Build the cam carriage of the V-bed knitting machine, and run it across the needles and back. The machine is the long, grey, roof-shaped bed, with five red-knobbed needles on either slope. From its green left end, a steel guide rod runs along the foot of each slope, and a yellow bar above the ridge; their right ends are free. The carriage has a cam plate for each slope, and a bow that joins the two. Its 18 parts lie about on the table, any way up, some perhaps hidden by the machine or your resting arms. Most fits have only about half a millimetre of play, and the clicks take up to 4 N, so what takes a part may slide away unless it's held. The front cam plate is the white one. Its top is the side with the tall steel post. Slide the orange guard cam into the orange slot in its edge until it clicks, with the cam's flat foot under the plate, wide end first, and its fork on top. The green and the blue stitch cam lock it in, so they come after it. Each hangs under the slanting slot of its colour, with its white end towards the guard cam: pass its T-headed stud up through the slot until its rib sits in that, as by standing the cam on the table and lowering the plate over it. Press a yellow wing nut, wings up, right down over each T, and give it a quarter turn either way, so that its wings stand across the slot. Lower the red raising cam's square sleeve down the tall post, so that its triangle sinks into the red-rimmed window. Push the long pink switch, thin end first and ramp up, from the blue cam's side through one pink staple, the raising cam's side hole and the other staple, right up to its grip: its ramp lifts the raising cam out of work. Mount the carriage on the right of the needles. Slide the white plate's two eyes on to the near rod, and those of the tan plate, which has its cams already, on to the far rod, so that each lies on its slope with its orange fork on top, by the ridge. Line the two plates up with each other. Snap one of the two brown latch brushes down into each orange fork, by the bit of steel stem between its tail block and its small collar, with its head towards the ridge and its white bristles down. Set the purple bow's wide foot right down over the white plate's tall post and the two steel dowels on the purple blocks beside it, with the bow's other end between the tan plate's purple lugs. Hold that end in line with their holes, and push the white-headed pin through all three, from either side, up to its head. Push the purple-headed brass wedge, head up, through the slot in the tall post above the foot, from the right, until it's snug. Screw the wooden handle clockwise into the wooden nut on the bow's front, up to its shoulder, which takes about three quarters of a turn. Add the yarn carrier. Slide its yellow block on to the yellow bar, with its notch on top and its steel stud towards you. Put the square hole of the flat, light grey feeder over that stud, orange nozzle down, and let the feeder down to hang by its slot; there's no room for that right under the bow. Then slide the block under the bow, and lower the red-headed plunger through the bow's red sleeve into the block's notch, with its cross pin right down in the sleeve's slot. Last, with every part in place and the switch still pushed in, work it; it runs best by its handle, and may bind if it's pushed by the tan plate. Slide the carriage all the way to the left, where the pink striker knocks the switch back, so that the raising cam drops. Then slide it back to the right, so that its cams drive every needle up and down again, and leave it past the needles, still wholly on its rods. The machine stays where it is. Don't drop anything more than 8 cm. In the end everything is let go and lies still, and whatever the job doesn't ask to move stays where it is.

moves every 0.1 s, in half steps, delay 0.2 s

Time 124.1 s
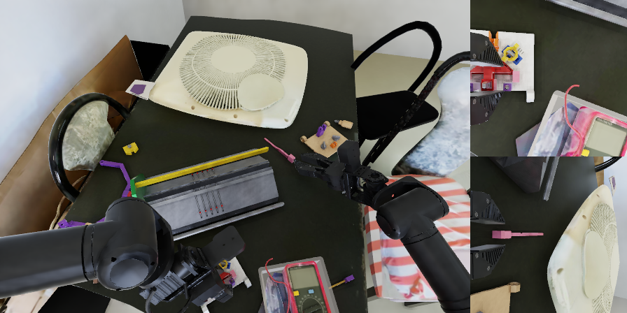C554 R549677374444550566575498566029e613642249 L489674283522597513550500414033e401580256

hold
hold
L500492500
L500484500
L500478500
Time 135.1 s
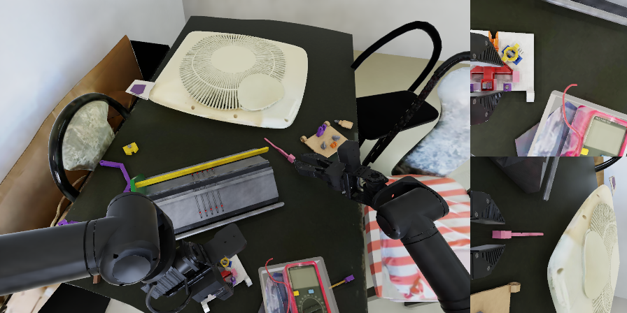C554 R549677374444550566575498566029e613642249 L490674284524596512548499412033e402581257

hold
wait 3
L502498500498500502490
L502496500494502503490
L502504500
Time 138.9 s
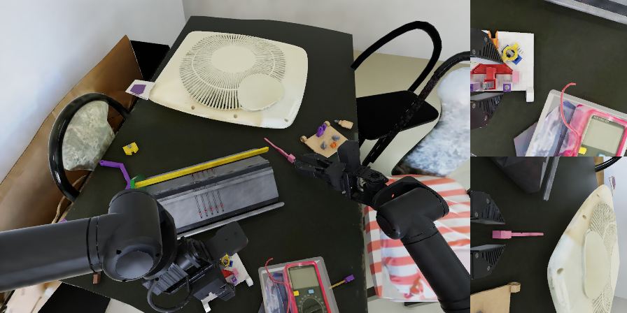C554 R549677374444550566575498566029e613642249 L491673284524597510547498412040e402580257

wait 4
L496484498
L493466495
L490456501
L492456501
L494456501
L494456501
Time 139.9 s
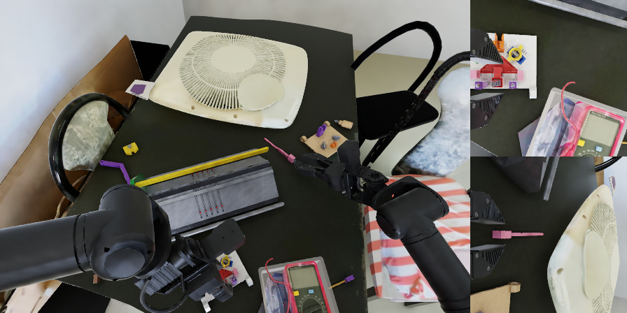C554 R549677374444550566575498566029e613642249 L489666283524597510547497412040e400577255

L492478499510500487489
L489504493515500474489
L489518478514500468491
L491518477516500468500
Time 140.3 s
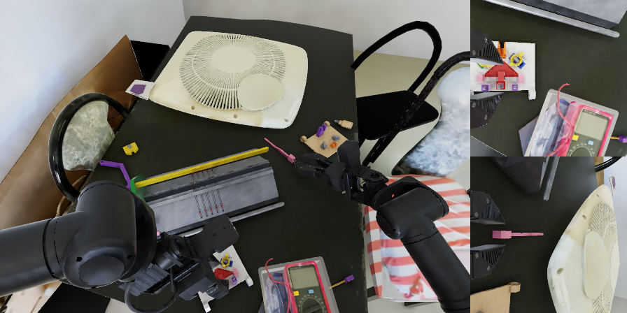C554 R549677374444550566575498566029e613642249 L487662283532593516547499412033e395578244

L491518475516498468500
L492520471514500468500
L492522471512500467500
L491524473512498467500
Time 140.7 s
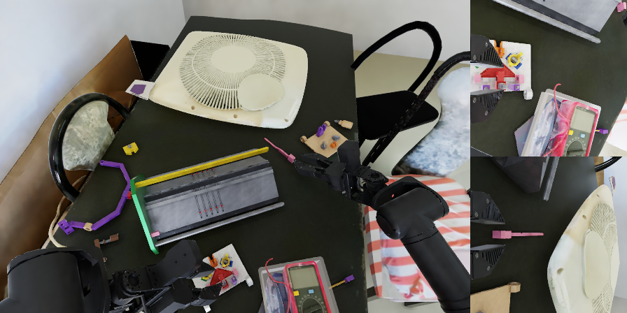C554 R549677374444550566575498566029e613642249 L484665280554578530546501411030e388587213

L492518481504498480500
L490518483504498484500
L493510491510500481500
L488520484506498481500e502492482
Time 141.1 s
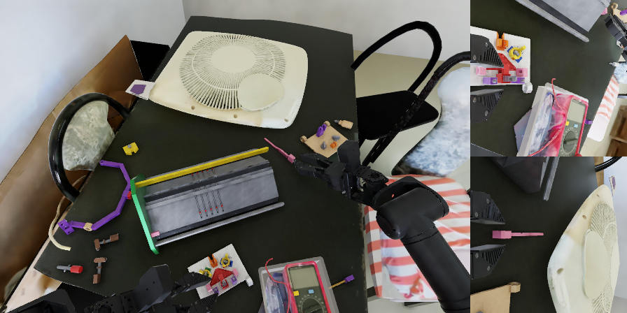C554 R549677374444550566575498566029e613642249 L483667278566566535546501411030e388588198

L493514491503500490500e500492498
L491512493503500490500
L497506496508500485500
L491516489508500485500
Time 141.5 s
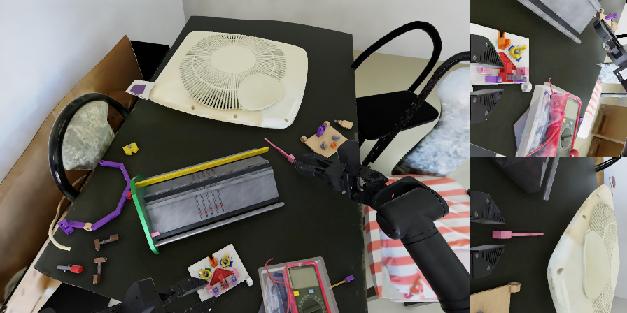C554 R549677374444550566575498566029e613642249 L481669276572557538547500412030e388588196

L491516489508500487500
L495512493503500492500
L499506496
hold
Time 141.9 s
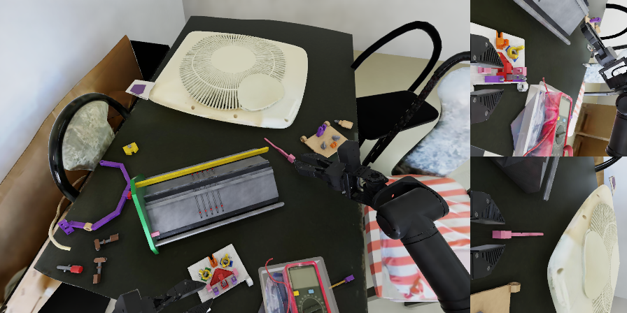C554 R549677374444550566575498566029e613642249 L480671275576551541547500412030e388589197

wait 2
L512504503
L519508508
L519508508
L513510506
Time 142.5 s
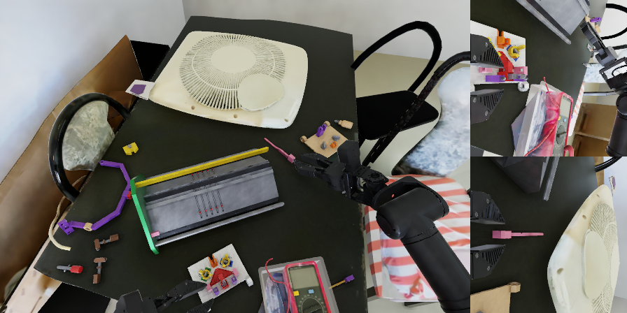C554 R549677374444550566575498566029e613642249 L482671276577550541547500412030e388589199

L511510505
L509510505
L509510505
L509512505
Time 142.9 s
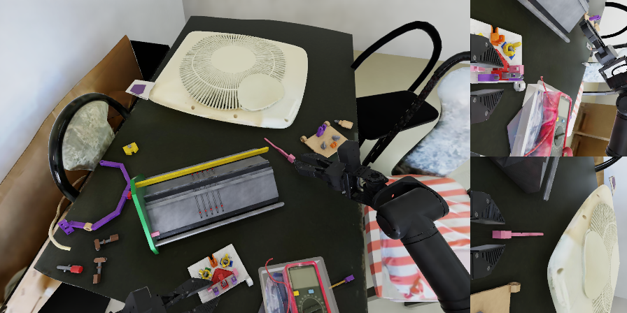C554 R549677374444550566575498566029e613642249 L485673277577550541547500412030e388591204

L509510505
L504508502
L500506500
L500504500
